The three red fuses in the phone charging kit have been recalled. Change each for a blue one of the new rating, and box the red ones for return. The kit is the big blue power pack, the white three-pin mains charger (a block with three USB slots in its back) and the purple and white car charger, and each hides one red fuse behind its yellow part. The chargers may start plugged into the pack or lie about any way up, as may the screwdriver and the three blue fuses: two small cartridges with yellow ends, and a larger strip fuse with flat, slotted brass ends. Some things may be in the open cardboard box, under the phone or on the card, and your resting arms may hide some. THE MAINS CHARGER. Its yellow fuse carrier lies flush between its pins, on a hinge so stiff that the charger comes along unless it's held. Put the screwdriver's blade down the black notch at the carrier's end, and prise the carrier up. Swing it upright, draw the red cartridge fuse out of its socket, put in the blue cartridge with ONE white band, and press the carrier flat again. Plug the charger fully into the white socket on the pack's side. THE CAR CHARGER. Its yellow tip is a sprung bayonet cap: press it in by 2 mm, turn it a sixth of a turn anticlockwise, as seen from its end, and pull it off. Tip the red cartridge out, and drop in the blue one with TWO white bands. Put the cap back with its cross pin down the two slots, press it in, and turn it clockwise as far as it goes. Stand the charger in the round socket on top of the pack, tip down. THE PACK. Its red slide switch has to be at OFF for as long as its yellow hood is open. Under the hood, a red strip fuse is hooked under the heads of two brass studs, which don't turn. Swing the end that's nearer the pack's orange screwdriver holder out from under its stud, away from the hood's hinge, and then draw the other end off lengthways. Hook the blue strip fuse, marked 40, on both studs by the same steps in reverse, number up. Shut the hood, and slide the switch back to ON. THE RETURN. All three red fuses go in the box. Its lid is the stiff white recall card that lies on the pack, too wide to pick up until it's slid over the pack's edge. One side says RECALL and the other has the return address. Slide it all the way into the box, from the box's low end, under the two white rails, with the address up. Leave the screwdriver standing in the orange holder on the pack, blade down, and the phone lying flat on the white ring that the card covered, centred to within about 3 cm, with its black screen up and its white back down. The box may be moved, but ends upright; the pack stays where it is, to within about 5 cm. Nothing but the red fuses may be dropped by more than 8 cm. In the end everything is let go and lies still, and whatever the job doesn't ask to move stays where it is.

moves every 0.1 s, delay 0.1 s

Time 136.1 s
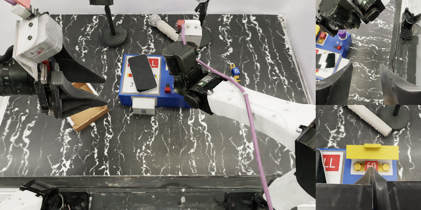C565 R518638359503538593600501496000 L477583298593531518520497402042

R503516497
R503517497
R503516497
R502512498
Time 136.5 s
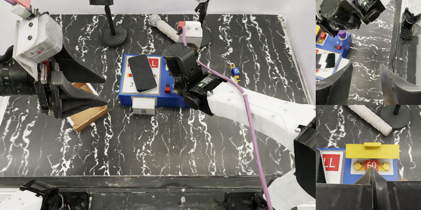C565 R519640358503538592600501496000 L477583298593531518520497402042

R501507499
hold
hold
hold
